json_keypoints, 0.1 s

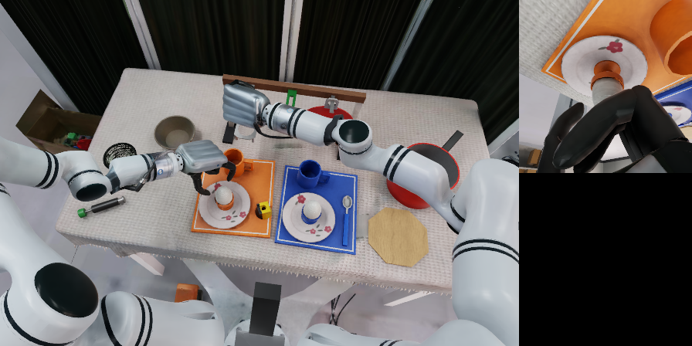R 515 104 208, 49 -1 -87, 3 100 0, 35, tips -23 98 118, -41 127 136, -37 79 86, -44 88 62, -63 86 55. L 343 155 98, -34 -36 -87, 73 -68 0, 53, tips 7 88 123, 25 132 144, 24 83 82, 40 84 70, 57 81 61. Camera 5 1 834, 47 7 -88, 15 -99 0
{"right": {"points": [455.9, 105.7, 312.9, 513.9, 76.5, 208.3, 515.3, 131.9, 208.3], "thumb": [-23.2, 98.1, 117.6], "index": [-40.6, 127.0, 136.1], "middle": [-36.9, 78.9, 86.1], "ring": [-44.1, 87.6, 62.0], "little": [-63.3, 85.8, 54.7]}, "left": {"points": [383.8, 198.3, 202.7, 369.8, 130.2, 98.3, 316.6, 180.1, 98.4], "thumb": [6.9, 88.2, 122.9], "index": [25.0, 131.9, 144.0], "middle": [24.2, 83.2, 81.8], "ring": [39.9, 83.9, 69.9], "little": [57.1, 81.4, 60.7]}}

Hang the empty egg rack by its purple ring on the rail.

{"right": {"points": [462.4, 106.0, 312.7, 520.7, 93.7, 208.0, 521.2, 113.7, 207.9], "thumb": [-23.3, 98.0, 117.8], "index": [-40.6, 126.3, 136.0], "ring": [-44.2, 87.6, 62.0], "little": [-63.3, 85.8, 54.8]}, "left": {"points": [383.6, 198.3, 202.7, 372.1, 128.0, 98.3, 314.1, 182.3, 98.3], "thumb": [6.9, 88.4, 122.6], "index": [25.0, 131.4, 144.0], "middle": [24.1, 83.2, 81.6]}}
